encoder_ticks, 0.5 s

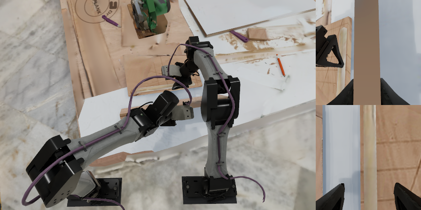R joints 5 136 114 -68 -30 -92, 451 -106 63, -3 49 -87, 99 13 3, 55. L joints -50 94 59 -11 -5 43, 294 -100 133, 51 -48 -72, -85 -13 -52, 22. Camera 7 -34 829, 40 0 -92, -2 -100 -1
2109,3590,3343,1278,1711,996,55,1477,3113,2722,1918,1994,2534,22

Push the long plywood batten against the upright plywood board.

2118,3617,3312,1308,1711,996,54,1477,3113,2722,1918,1994,2534,0
